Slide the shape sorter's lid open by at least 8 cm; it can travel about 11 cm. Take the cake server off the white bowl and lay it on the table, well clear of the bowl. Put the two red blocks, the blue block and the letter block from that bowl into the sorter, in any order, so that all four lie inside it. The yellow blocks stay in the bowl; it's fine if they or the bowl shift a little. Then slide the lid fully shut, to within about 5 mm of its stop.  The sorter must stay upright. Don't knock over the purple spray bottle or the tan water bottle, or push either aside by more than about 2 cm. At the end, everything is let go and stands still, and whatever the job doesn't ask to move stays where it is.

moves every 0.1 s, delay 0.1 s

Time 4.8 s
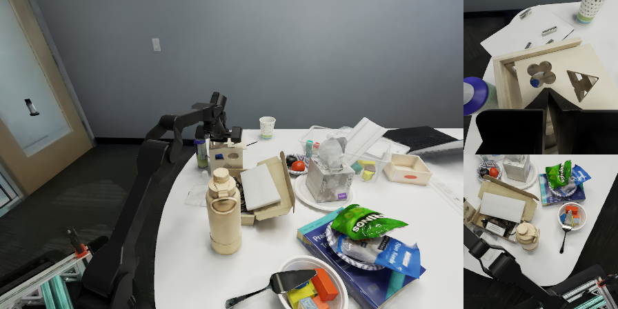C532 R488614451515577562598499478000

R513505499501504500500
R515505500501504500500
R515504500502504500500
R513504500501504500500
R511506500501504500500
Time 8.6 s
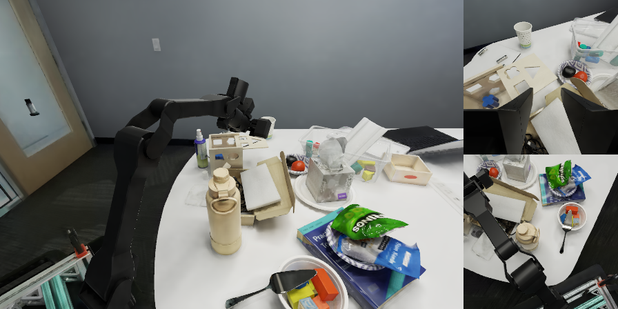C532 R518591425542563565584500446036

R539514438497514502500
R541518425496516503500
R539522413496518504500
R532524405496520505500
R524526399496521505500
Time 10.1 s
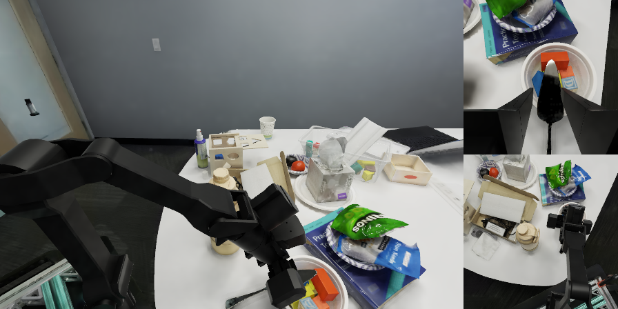C532 R529621314559580509515500401036

hold
hold
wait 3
R483508498499500505500
R443527493498500516500
R411542487496501524500
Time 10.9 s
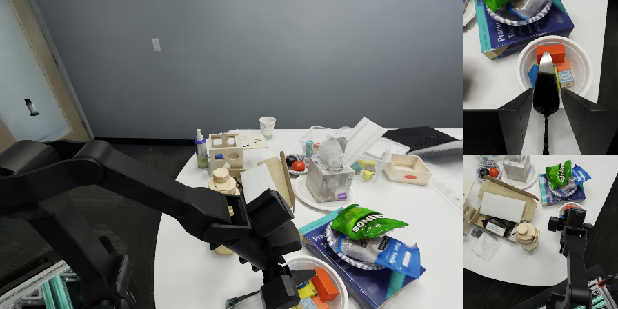C532 R524624312555583508514500401036

R421537489497501521500
R462517494498500510500
R492503498
R501499500
hold
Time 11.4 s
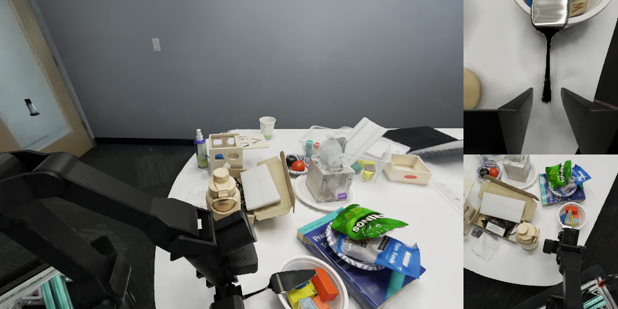C532 R500634309536593505514500401036

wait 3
R503505500
R505511500
R506512499500499500500
R505513500
R505514501
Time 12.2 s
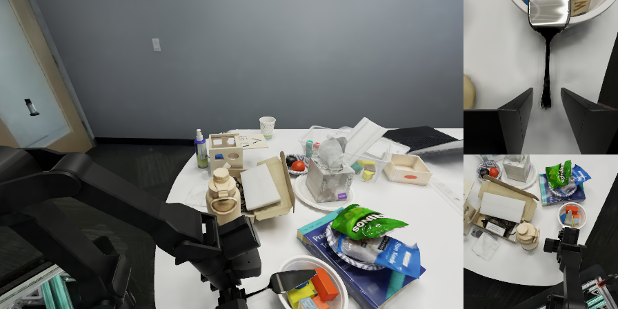C532 R502638308536593505515499401036

R505513501
R503511500
R503508500
R501506501
R501503500
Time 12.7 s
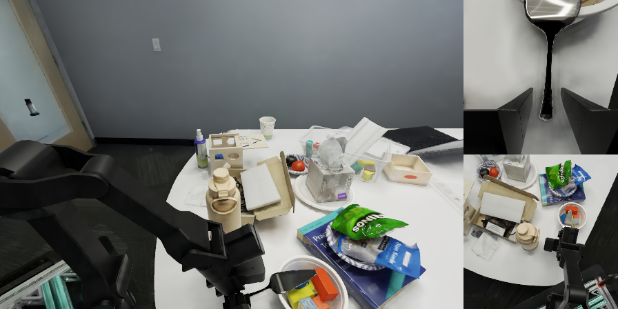C532 R504643309536593505515499401036

R500502500500500500464
R500501500500500500464
R499501500500500500480
R499500500500500500492
R499501500500500500492
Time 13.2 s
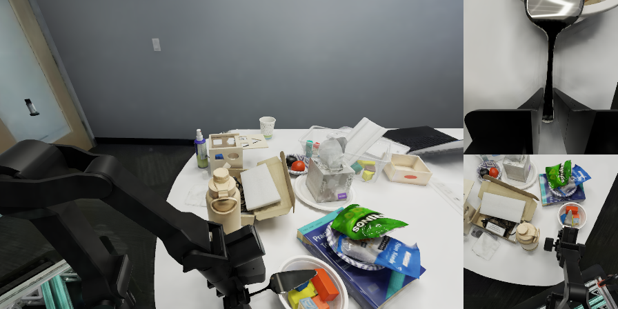C532 R504644309536593505515499401009

R500501500500500500492
R500496500
R499492500
R497487496
R496484492
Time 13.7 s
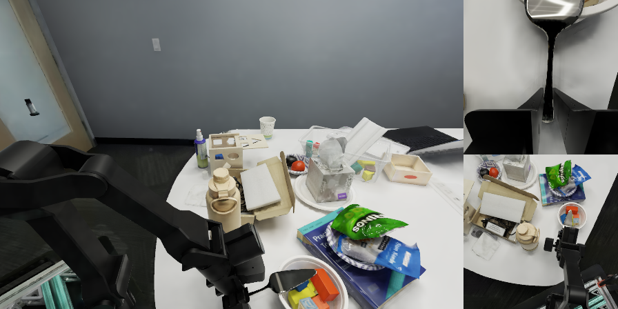C532 R503642309536593505515499401009

R491476486
R487469481
R489473483
R492480488
R497489495
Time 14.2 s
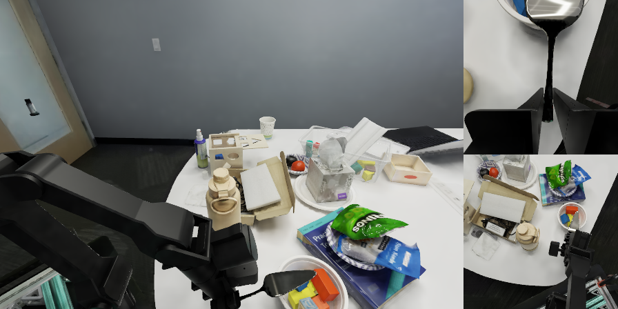C532 R498630301536593505515500401009

R500496499
hold
hold
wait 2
R484511510500492507492
R442533528499474524492
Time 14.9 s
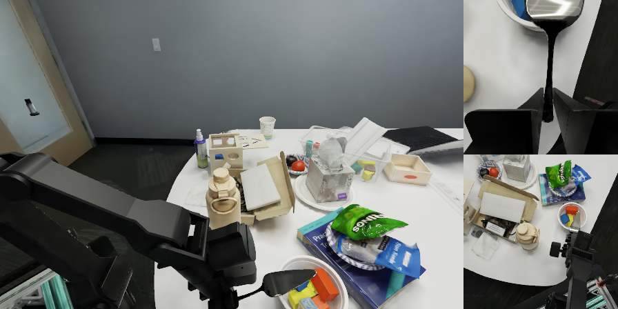C532 R497629301535593506516500401009

R406544535499461538492
R413532523499466534492
R457512508499484516492
R491502501500497503492
hold
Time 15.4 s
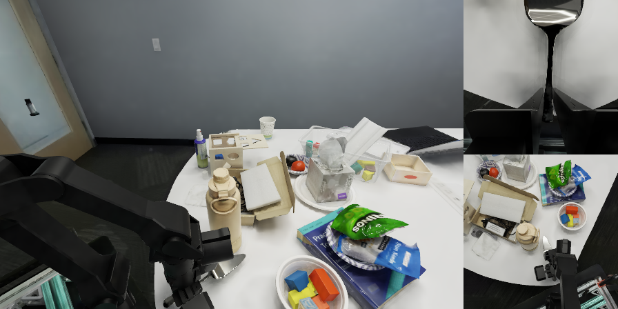C532 R467641312490599511554515417009

hold
hold
hold
R499506500
R500512500
R500510500
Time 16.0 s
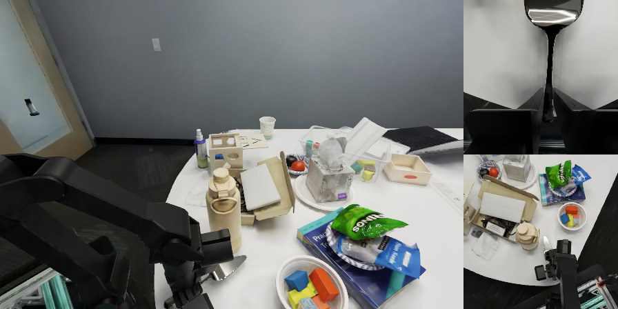C532 R468643311491599511553514416009

R500506500
R500505500
R499504500
R500503500
R500501500500500501520
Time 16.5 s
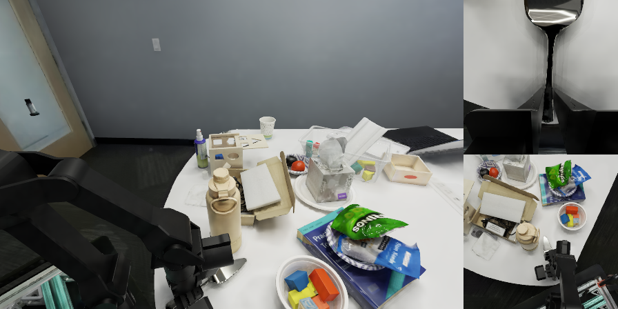C532 R468645311491599511553514417009

R500501500500500501520
R501500500500500500518
hold
hold
hold
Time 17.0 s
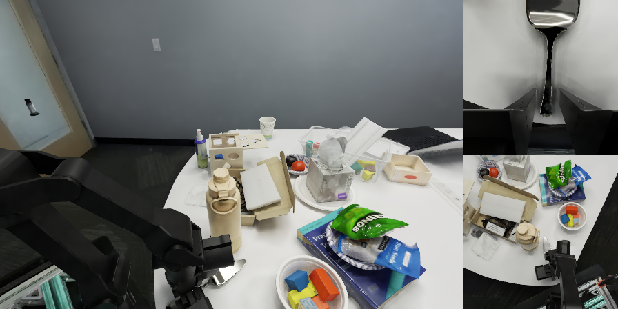C532 R468646312490599511553514417027

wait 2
R500494500
R500488500
R501482500
R500480499
R507481499500500500506
